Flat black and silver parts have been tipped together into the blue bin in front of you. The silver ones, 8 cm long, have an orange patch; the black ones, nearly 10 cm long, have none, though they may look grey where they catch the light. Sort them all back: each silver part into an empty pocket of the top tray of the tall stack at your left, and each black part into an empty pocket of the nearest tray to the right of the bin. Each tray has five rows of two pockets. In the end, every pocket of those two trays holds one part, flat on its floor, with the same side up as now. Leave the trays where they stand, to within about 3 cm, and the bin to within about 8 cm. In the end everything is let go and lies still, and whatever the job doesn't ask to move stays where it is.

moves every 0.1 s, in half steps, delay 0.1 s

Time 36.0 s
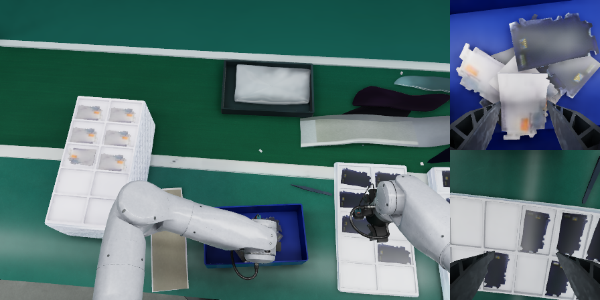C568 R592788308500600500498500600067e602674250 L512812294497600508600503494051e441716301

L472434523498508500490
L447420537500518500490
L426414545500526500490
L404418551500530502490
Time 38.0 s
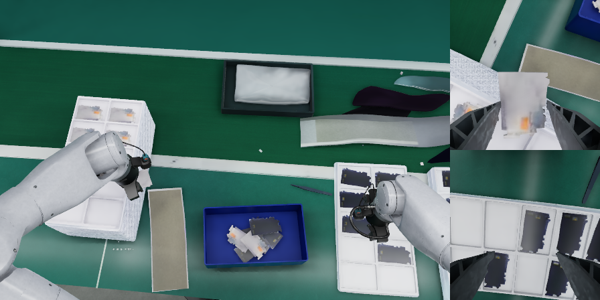C568 R592788308500600500498500600067e602674250 L417766334505600506522505403050e392664269

L266510514486556519490
L369542518495530507490
L431560514498518500490
L466558505498508500490
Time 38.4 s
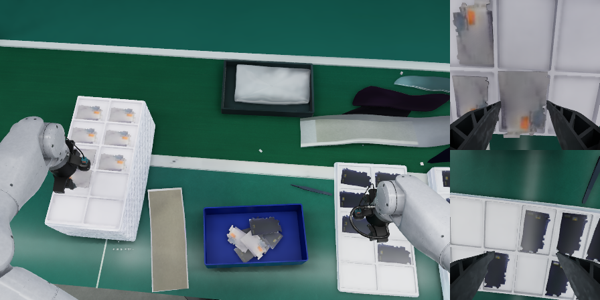C568 R592788308500600500498500600067e602674250 L384771337498600499492499400050e390668270

L486548503
L498532502
L500522502
L502510504
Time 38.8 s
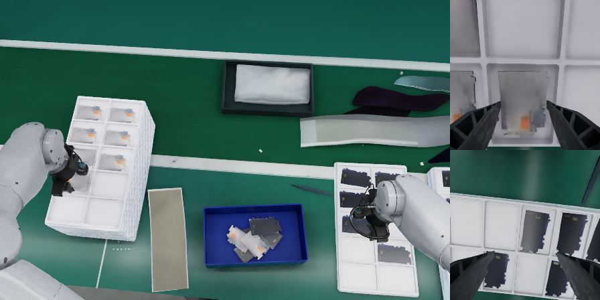C568 R592788308500600500498500600067e602674250 L382778336498600499492498400050e389672272

L500504502
hold
L500500504
L502500504
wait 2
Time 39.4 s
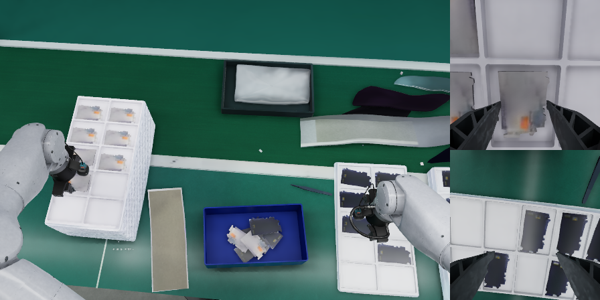C568 R592788308500600500498500600067e602674250 L382779337498600499492499400050e389672273

hold
hold
R484494501502492500500 L500500500500502500514
R470490503502482500500 L500500500500502500508
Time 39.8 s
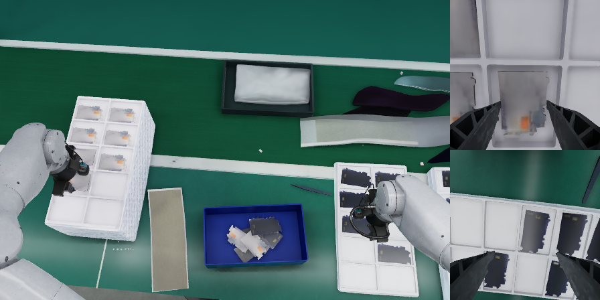C568 R592788307500600500496500600067e602673251 L382779337498600499491499400053e389672273

R434490506504462500500 L500494500
R409492511508448499500 L500488500
R382500507508436499500 L506476495
R368506506508428497500 L509468491
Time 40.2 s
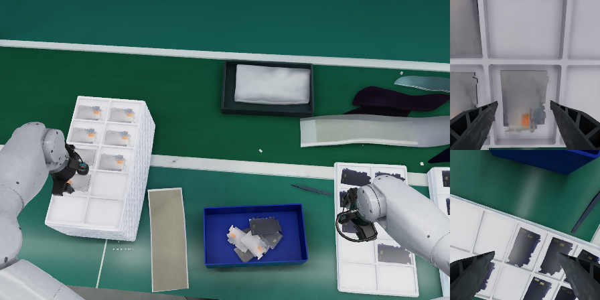C568 R575787310500600506463495593067e598670256 L382777337498600499491499400058e389671271

R360514505506422495500 L532466477500496500500
R358518503505420493500e446498583 L553470463
R360524503505420493500e434506591 L581472444500496496509
R358530503505422493500 L596474433502494496509
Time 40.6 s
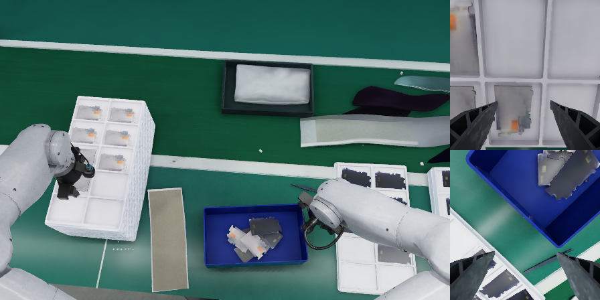C568 R548790313500599512420492559067e586669271 L392771330497600498494498400061e388666265

R360538507507422489500 L608478428502494496506
R360544507507424487500 L610480426502494498500e484490453
R381556511505436489500 L608484426502494498500e482498461
R397564514503444492500e406554565 L612486427502496496500
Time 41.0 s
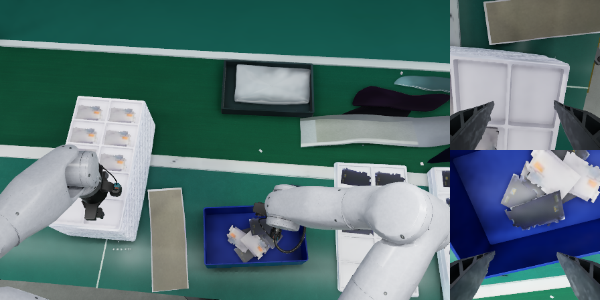C568 R522798317499598518401497512067e568673287 L413767315498600499500499400067e386662257

R439558510501466494500e440552542 L597488437502496496500
R466548505500486498500 L585490444
R488526501 L561492460502498498500
R494510499 L540496474
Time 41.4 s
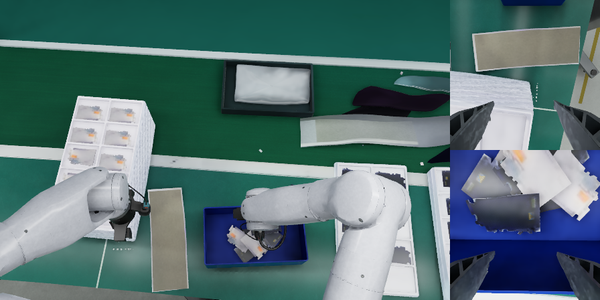C568 R514807319499598519400500497067e558679295 L430765303500600500504500400067e385661255

L517498488
L506500495
hold
hold
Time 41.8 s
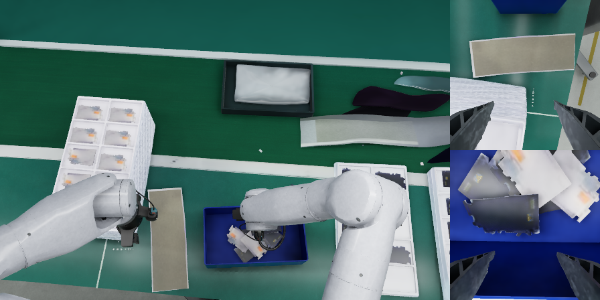C568 R514807319499598519400500497067e557680295 L432765302500600501503501400067e385661255

R500506500500500500460
R502512502500500500460
R506524503500500500460
R509534507500500498472
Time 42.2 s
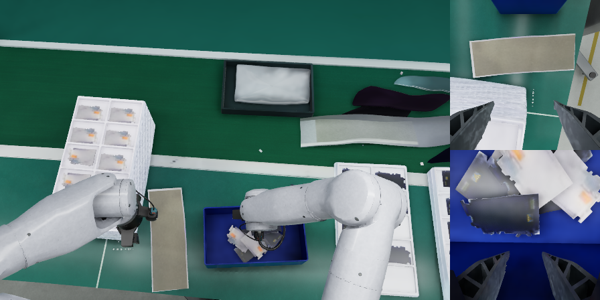C568 R514809319499598520400499496023e557682296 L432765302500600501503501400067e385661255

R509536505498500498484
R504532504
R502526502
R500522500
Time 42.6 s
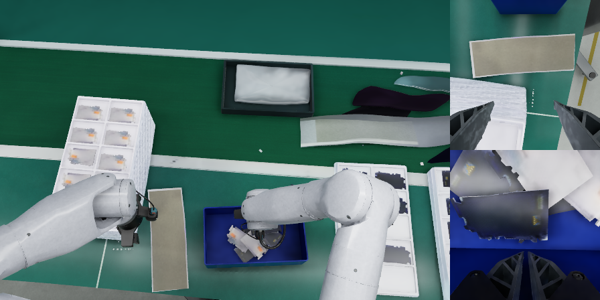C568 R515815320499598519400500496004e556686297 L432765302500600500504500400067e385661255

R500516498
R502512498
R502506496
R501502492
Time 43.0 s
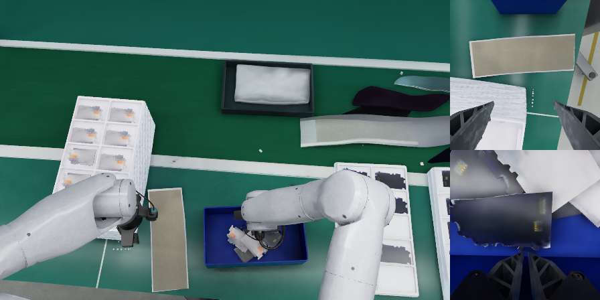C568 R515817320500598519400500496004e555688297 L432765302500600500504500400067e385661255

R501500484
R502500478
R506500473
R507500471
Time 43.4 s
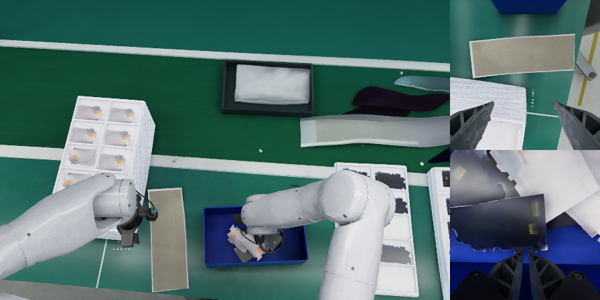C568 R515818317499598519400500496004e555688297 L432765302500600500504500400067e385661255

R507498467
R505498467
R503498472
R504500476
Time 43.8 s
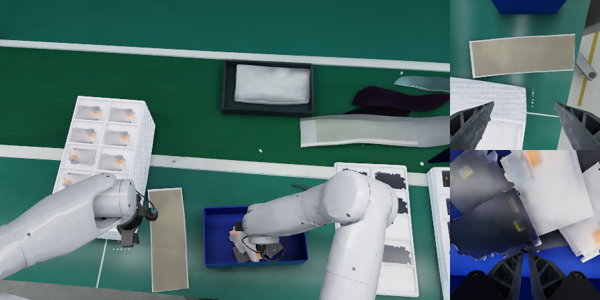C568 R516818311499598519400500496004e556688297 L432765302500600500504500400067e385661255

R504500484
R505500487
R503484492
R504470496
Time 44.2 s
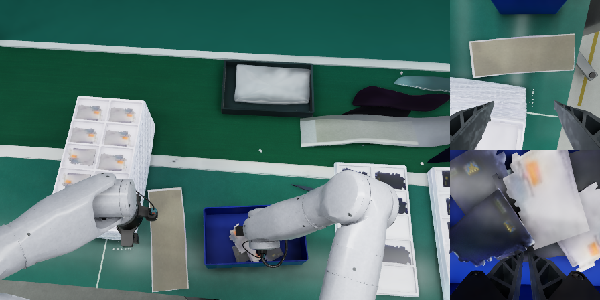C568 R516817308500598519400500496004e558687296 L432765302500600500504500400067e385661255

R504466496496518504500e537484487
R505468491491536509500e554494481
R507474487485550513540
R507478489483558514540
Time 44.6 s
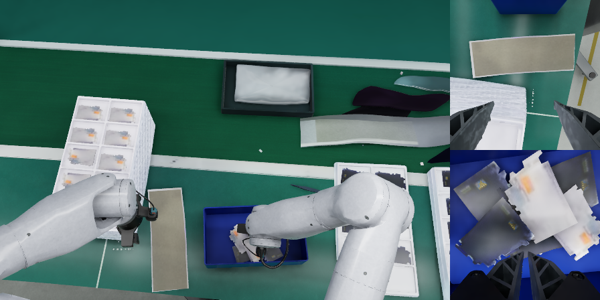C568 R517811306498599512402496518017e565686294 L432765302500600500504500400067e385661255

R509484491483562512540
R509486491483564510532
R509488491480562506520
R509490491480560504508
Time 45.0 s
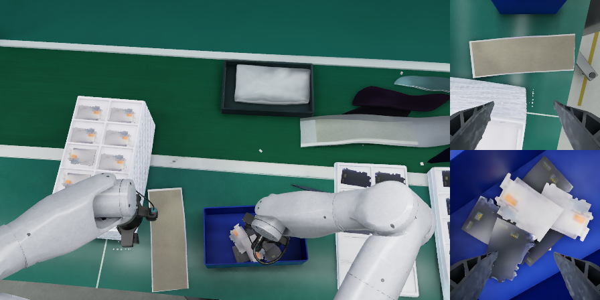C568 R519808303495600500420496560067e574688290 L432765302500600500504500400067e385661255

R507492493482554504500
R507494493484546503500
R506494497490532501500
R504496498494520501500
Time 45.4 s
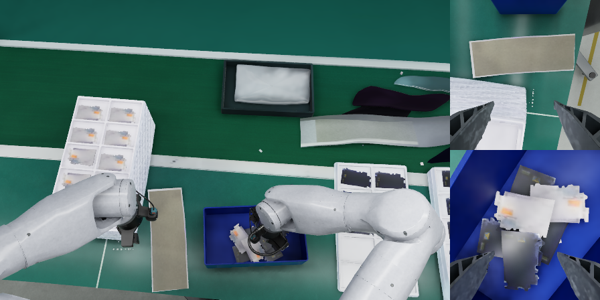C568 R521807302492599491444503583068e579691287 L432765302500600500504500400067e385661255

R500498498496510500500
hold
hold
hold
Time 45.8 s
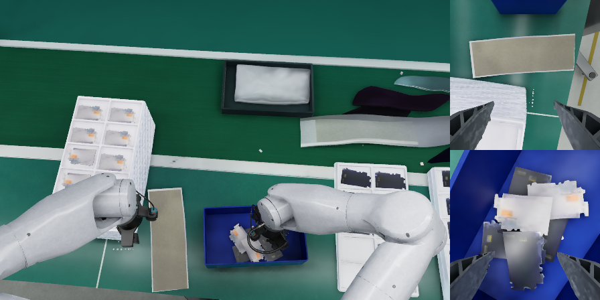C568 R521807301492599490448504585068e581692286 L432765302500600500504500400067e385661255

hold
R506504503506496501500
R515510507512494503500
R529524507516490504500
R537534513523488508500
R529534505514492505500
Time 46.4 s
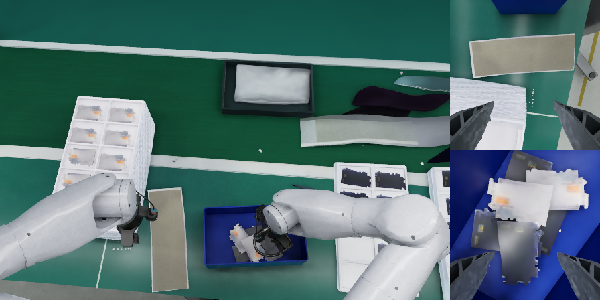C568 R525811305488599503441490580068e583693284 L432765302500600500504500400067e385661255

R516534495504498502500
R506526497
R504520496
R500512498
